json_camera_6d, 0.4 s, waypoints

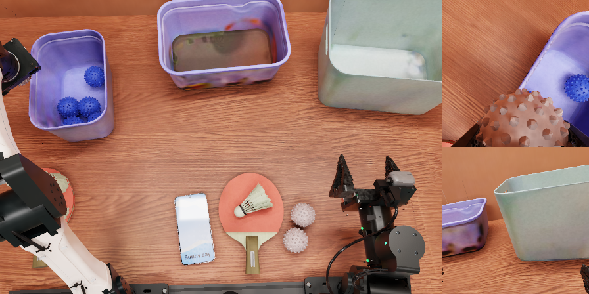R 285 32 746, -3 -93 38, 99 3 16, 93. L -423 -152 797, -21 -3 98, 76 -63 14, 47. Camera 893, 0 -35 -94
{"right": {"position": [0.285, 0.032, 0.746], "rotation": [0.157, -0.377, -0.913, 0.987, 0.035, 0.156], "gripper": 0.093}, "left": {"position": [-0.423, -0.152, 0.797], "rotation": [-0.614, -0.775, -0.151, 0.761, -0.632, 0.145], "gripper": 0.047}}

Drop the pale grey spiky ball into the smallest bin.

{"right": {"position": [0.285, 0.032, 0.746], "rotation": [0.157, -0.376, -0.913, 0.987, 0.034, 0.155], "gripper": 0.093}, "left": {"position": [-0.366, -0.185, 0.840], "rotation": [-0.569, -0.817, -0.095, 0.804, -0.577, 0.146], "gripper": 0.040}}
